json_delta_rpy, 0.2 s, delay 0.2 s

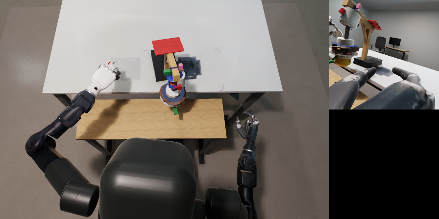R 380 -377 144, 77 62 14, 59 -78 21, 26, tips -1 90 168, 6 138 173, -6 102 117, -26 105 118, -44 107 116. L 549 233 181, 74 -3 -67, 48 -67 56, 66, tips -6 64 181, -5 148 188, 9 98 122, 27 101 123, 45 104 119. Camera 12 -37 1085, 37 1 -93, 4 -100 0

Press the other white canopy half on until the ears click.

{"right": {"grip": 0.34}, "left": {"position": {"x": -8.4, "y": -14.6, "z": 6.9}, "rotation": {"roll": -4.4, "pitch": -0.3, "yaw": -0.7}, "grip": 0.21}}
